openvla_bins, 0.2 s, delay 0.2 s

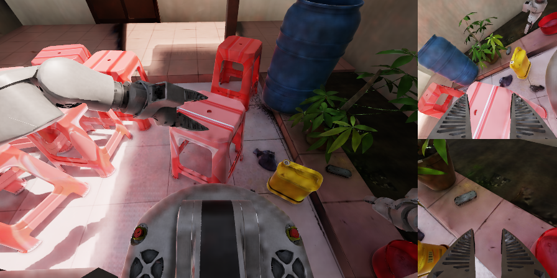R 662 267 673, 38 21 90, 66 62 -42, 58. L -16 -81 533, 69 4 72, 3 100 -8, 90. Base. Head 0 50. Camera 881, 0 -64 -77

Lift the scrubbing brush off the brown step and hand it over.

134 136 133 135 139 143 127 128 128 128 128 128 128 190 128 128 128 128 128
